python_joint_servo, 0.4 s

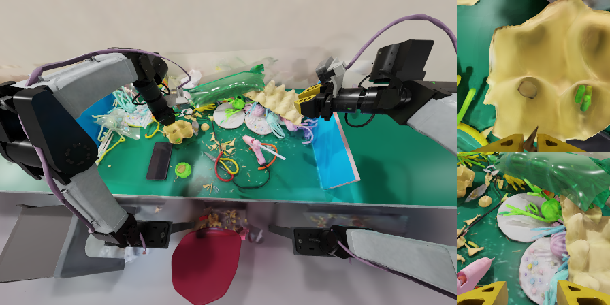R joints -1 86 68 -29 -48 -37, 380 -196 225, 47 74 -48, 84 -55 -1, 29. L joints -8 119 101 -71 0 46, 399 255 86, 1 0 -100, -80 -59 -1, 7. Camera 57 -3 550, 42 3 -91, 4 -100 -2
right.servo_j([-0.026, 1.493, 1.186, -0.505, -0.845, -0.653])
right.gripper.move(0.029)
left.servo_j([-0.135, 2.084, 1.769, -1.247, 0.001, 0.797])
left.gripper.move(0.007)

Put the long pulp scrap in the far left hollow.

left.servo_j([-0.127, 2.140, 1.680, -1.121, -0.005, 0.831])
left.gripper.move(0.002)
